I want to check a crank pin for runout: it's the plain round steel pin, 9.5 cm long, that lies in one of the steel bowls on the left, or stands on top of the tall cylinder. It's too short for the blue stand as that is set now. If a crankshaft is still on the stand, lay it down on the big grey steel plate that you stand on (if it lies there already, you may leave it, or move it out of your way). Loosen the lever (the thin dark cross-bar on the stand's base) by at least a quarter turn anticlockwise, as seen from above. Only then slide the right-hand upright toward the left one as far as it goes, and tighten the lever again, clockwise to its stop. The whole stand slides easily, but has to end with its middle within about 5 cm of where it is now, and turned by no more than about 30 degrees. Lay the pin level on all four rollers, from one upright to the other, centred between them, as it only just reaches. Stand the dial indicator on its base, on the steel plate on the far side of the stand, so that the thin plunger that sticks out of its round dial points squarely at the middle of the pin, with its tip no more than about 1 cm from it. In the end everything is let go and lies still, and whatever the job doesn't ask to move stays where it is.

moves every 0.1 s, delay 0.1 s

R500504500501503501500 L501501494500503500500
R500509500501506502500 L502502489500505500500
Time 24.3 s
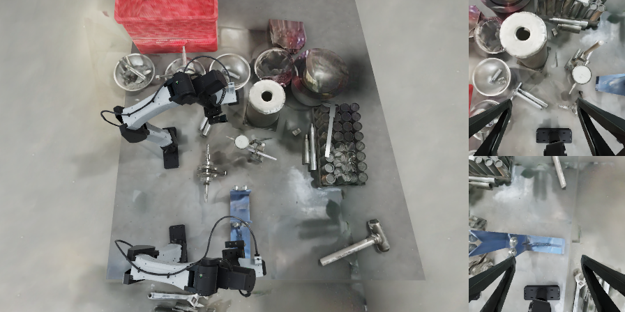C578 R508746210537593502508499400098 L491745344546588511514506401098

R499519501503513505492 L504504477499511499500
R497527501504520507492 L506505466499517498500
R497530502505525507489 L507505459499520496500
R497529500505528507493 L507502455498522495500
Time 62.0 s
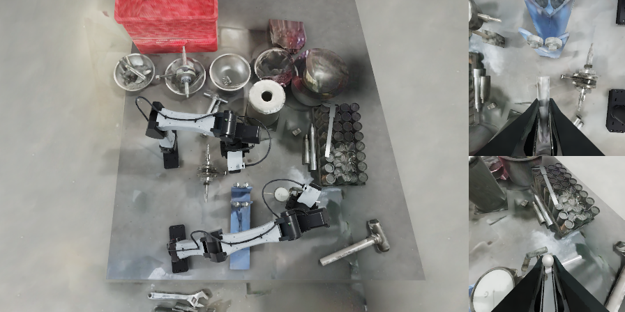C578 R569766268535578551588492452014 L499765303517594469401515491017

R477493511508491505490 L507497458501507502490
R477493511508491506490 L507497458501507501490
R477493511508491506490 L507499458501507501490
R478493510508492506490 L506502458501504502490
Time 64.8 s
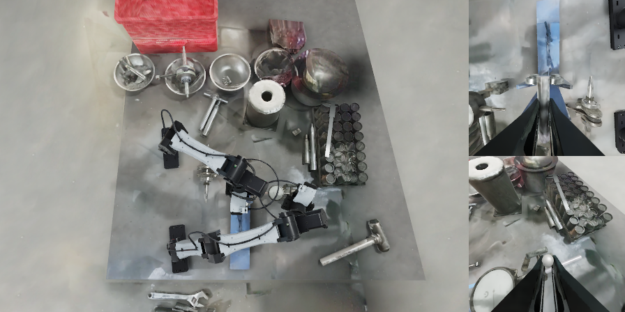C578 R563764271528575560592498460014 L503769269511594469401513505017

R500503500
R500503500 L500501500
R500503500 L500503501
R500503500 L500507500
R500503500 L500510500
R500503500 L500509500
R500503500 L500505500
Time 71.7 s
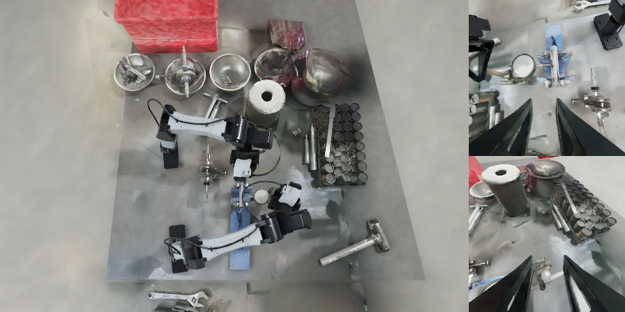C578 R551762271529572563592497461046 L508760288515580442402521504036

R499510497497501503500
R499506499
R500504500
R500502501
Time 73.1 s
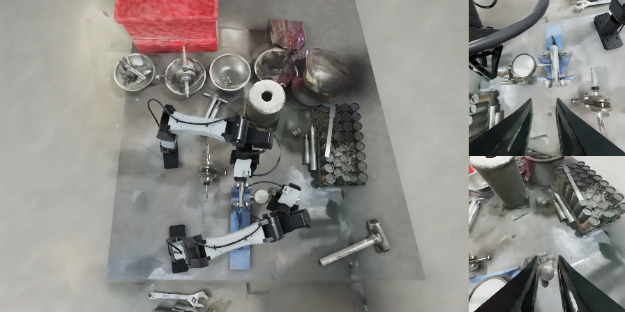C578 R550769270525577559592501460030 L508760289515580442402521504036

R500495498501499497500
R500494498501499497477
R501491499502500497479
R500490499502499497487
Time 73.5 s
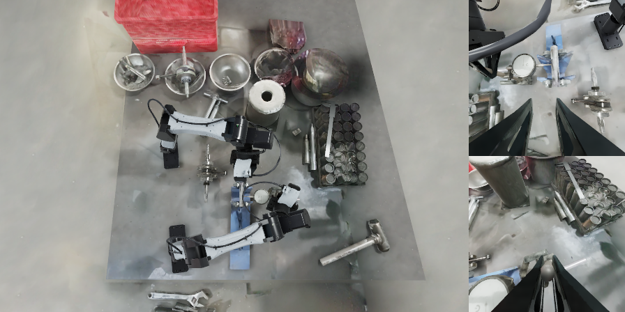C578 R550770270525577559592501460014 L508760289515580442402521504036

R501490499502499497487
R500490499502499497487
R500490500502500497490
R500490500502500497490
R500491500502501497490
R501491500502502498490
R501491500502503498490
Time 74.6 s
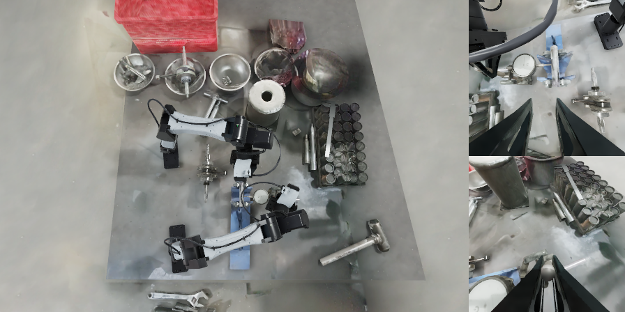C578 R550770269527576559591500459014 L508760289515580442402521504036

R502491501501503499531
R501492501501503499524
R501498500
R501505499
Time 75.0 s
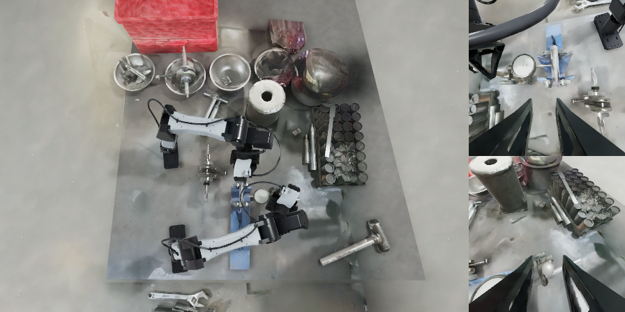C578 R550766269531574560590498456044 L508760289515580442402521504036

R501508499498501502500
R501508499
R501508499
R500508499
R500507499
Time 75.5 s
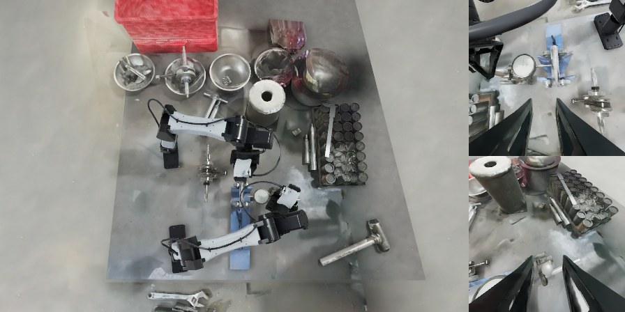C578 R550766269531574560589498455044 L508760289515580442402521504036

R500507500
R500507500
R500506501
R500505501
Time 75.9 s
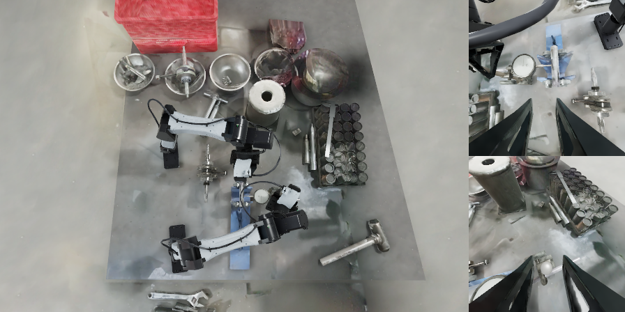C578 R550766269531575559589498455044 L508760289515580442402521504036

R500502501
R500500500
hold
hold
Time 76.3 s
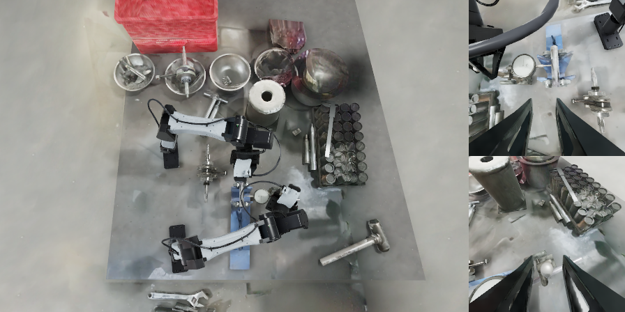C578 R550768269530575558589499455044 L508760289515580442402521504036

R499496497
R498494494
R495487488
R493480483
R491471478
R490463476502499497500
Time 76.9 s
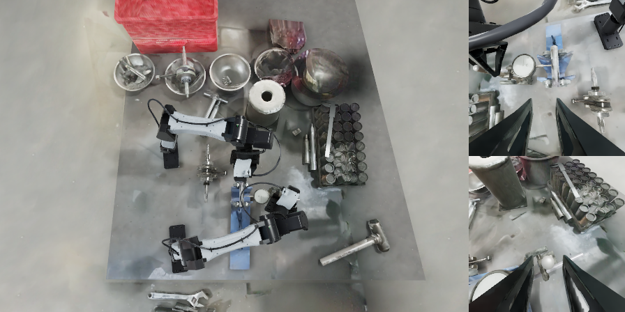C578 R549768266528577557589501455044 L508760289515580442402521504036

R486456477502498497500
R483451478503498497500
R482456482503498497500
R482463486503498498500
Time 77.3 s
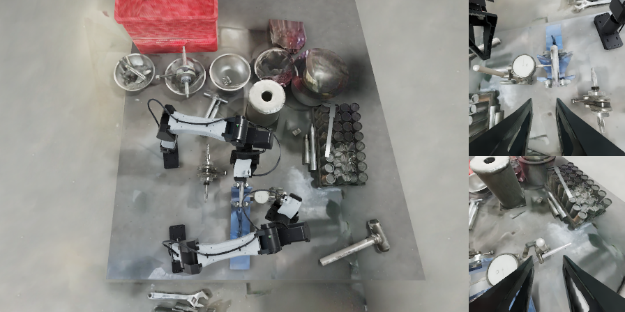C578 R549760259529577556589500454044 L508760289515580442402521504036

R485474492503497499500
R488481496502498499500
R491485498502498498500
R493487499503499498500
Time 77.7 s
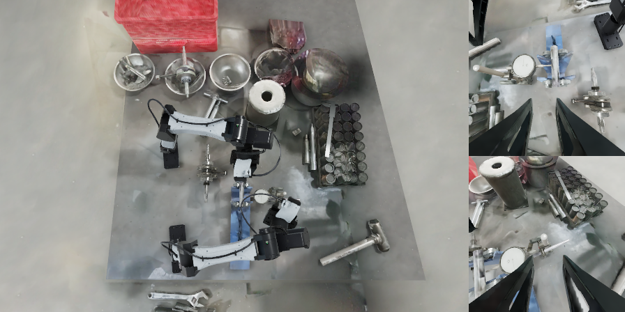C578 R546755256529577557589500455044 L508760289515580442402521504036

R494486499503499497500
R494486499503499497500
R495487499502499497500
R496490499
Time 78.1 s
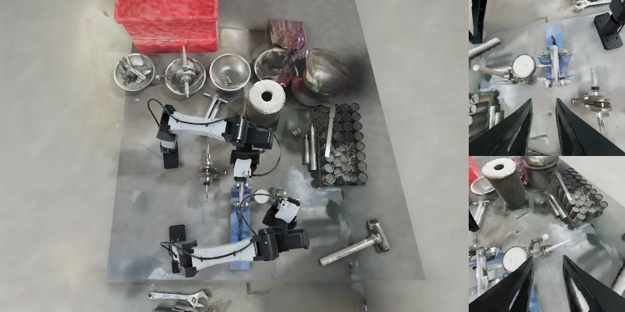C578 R545754256529576558589500455044 L508760289515580442402521504036

R497496500
hold
hold
hold
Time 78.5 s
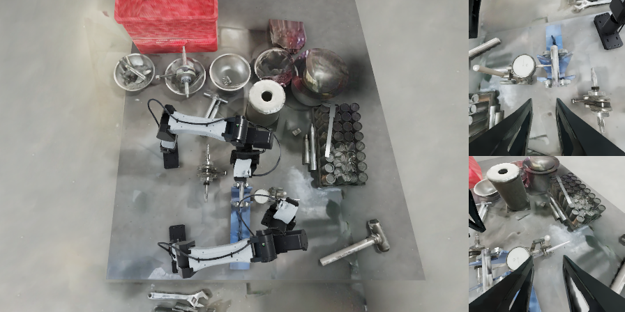C578 R544752256530575559590499456044 L508760289515580442402521504036

hold
hold
hold
hold
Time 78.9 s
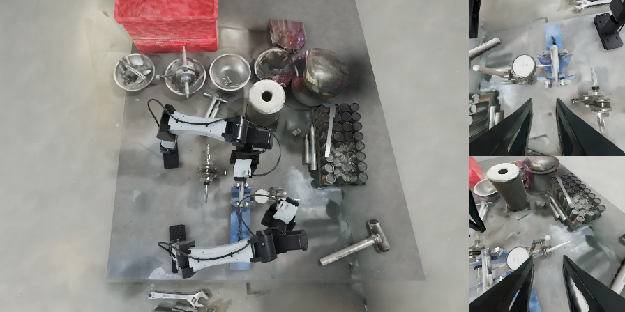C578 R544752256530575559590499456044 L508760289515580442402521504036

hold
hold
hold
hold
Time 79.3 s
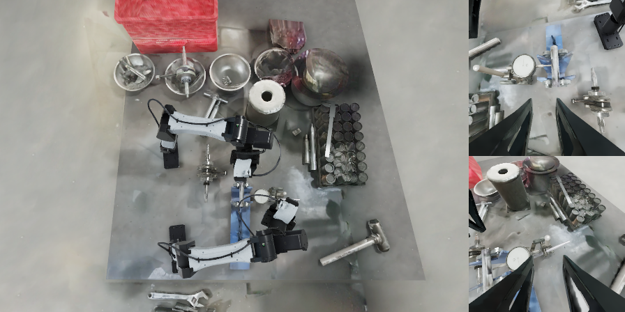C578 R544752256530575559590499456044 L508760289515580442402521504036

hold
hold
hold
hold
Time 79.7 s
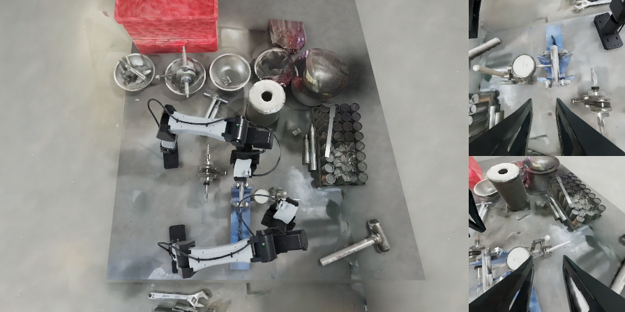C578 R544752256530575559590499456044 L508760289515580442402521504036

done
